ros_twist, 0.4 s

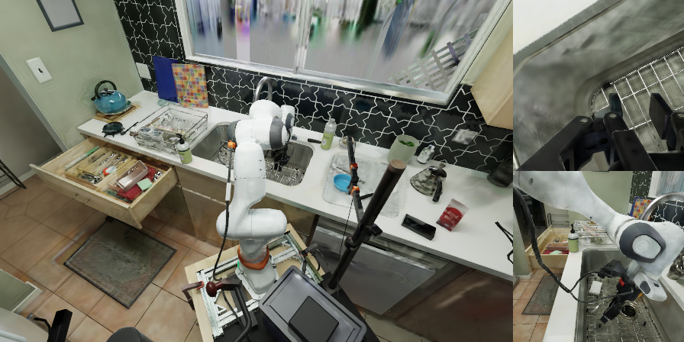R 381 -342 249, -39 33 -86, 92 24 -32, 32. Camera -439 200 1169, 65 -32 -69, -44 -90 1

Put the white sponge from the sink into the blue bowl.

twist: {linear: {x: 0.153, y: 0.158, z: -0.124}, angular: {x: 0.50, y: -0.32, z: -0.43}}
gripper: {position: 0.000}
